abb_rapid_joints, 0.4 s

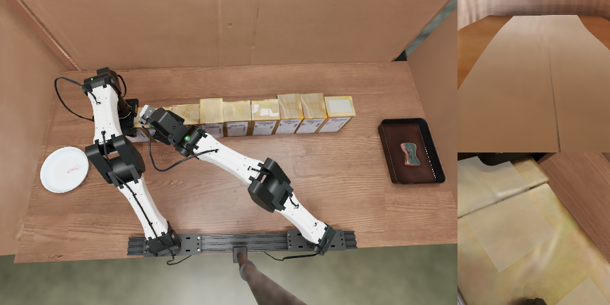R joints 55 142 129 -26 10 -13, 414 280 156, 61 52 -59, 77 -56 31, 0. L joints 18 138 130 -84 -1 -74, 438 400 93, -2 -1 -100, 100 5 -2, 93. Camera 34 43 908, 32 0 -95, -3 -100 -1
T_ROB_R: MoveAbsJ [55.0,141.7,128.6,-26.3,9.8,-13.2], vmax, fine, tool0;
T_ROB_R: g_MoveTo 0.0;
T_ROB_L: MoveAbsJ [18.4,138.2,130.2,-83.7,-1.3,-74.4], vmax, fine, tool0;
T_ROB_L: g_MoveTo 93.0;

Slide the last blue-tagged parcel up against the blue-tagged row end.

T_ROB_R: MoveAbsJ [54.9,142.5,128.6,-26.9,9.6,-13.0], vmax, fine, tool0;
T_ROB_L: MoveAbsJ [20.7,141.2,138.4,-86.8,-2.0,-72.4], vmax, fine, tool0;
T_ROB_L: g_MoveTo 93.6;
